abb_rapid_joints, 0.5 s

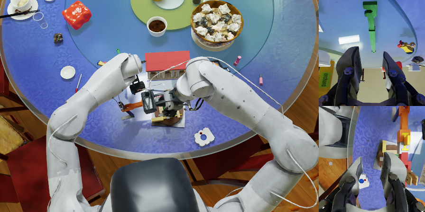R joints -138 61 155 -90 40 -47 66, 369 -16 280, -11 49 -86, 98 19 -1, 30. L joints -8 -79 25 -54 131 -54 31, 649 149 95, 47 15 -87, -39 92 -4, 35. Camera 58 -22 1139, 36 1 -93, 1 -100 -1
T_ROB_R: MoveAbsJ [-137.8,61.5,154.9,-89.7,39.8,-47.1,66.3], vmax, fine, tool0;
T_ROB_R: g_MoveTo 30.3;
T_ROB_L: MoveAbsJ [-8.0,-78.7,25.0,-54.0,130.7,-54.2,30.6], vmax, fine, tool0;
T_ROB_L: g_MoveTo 34.6;

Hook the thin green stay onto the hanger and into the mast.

T_ROB_R: g_MoveTo 31.7;
T_ROB_L: MoveAbsJ [-8.3,-83.4,31.1,-49.5,124.8,-53.7,28.8], vmax, fine, tool0;
T_ROB_L: g_MoveTo 35.2;
